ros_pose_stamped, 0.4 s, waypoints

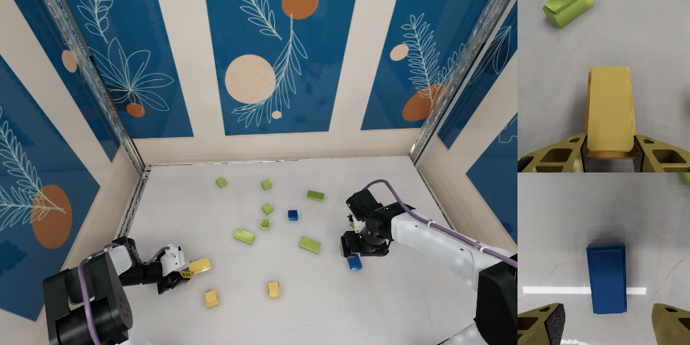R 300 -206 65, 16 0 -99, 1 -100 0, 56. L 276 296 39, 31 -73 -61, -94 -33 -9, 28. Camera -56 76 814, 68 0 -74, -2 -100 -3
right_pose: {position: {x: 0.3002, y: -0.2058, z: 0.0653}, orientation: {x: 0.997, y: 0.003, z: 0.080, w: 0.001}}
right_gripper: {position: 0.0558}
left_pose: {position: {x: 0.2761, y: 0.2964, z: 0.0394}, orientation: {x: 0.720, y: -0.534, z: 0.383, w: 0.222}}
left_gripper: {position: 0.0282}

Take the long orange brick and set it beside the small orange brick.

right_pose: {position: {x: 0.3046, y: -0.2075, z: 0.0729}, orientation: {x: 0.995, y: 0.011, z: 0.102, w: 0.001}}
right_gripper: {position: 0.0557}
left_pose: {position: {x: 0.2571, y: 0.2831, z: 0.0260}, orientation: {x: 0.716, y: -0.516, z: 0.382, w: 0.274}}
left_gripper: {position: 0.0000}
